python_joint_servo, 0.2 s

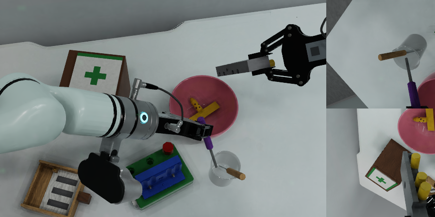R joints 26 70 -99 -59 125 81 56, 385 -201 297, 22 83 -52, -87 -7 -49, 18. L joints -57 -98 136 77 94 40 -12, 338 -112 189, 9 -70 -71, 63 58 -51, 12. Camera 96 1 806, 42 -8 -90, -18 -98 0
right.servo_j([0.461, 1.230, -1.721, -1.022, 2.184, 1.421, 0.986])
right.gripper.move(0.018)
left.servo_j([-0.999, -1.711, 2.365, 1.338, 1.639, 0.690, -0.204])
left.gripper.move(0.012)

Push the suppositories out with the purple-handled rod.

right.servo_j([0.461, 1.229, -1.721, -1.022, 2.185, 1.421, 0.986])
right.gripper.move(0.000)
left.servo_j([-1.022, -1.775, 2.383, 1.289, 1.640, 0.643, 0.199])
left.gripper.move(0.000)
